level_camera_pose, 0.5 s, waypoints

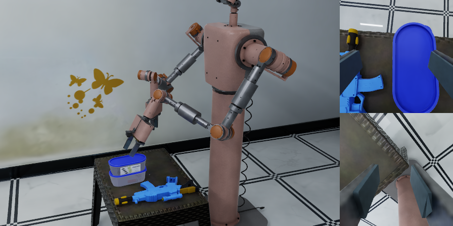R -88 798 1963, -1 100 1, 41 -1 91, 35. L -188 758 1573, -47 86 -21, -41 0 91, 78. Camera 941, 0 34 94, 100 0 0
R478699741499600501541499591035 L453689643453586479459500591078

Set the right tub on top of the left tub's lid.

done
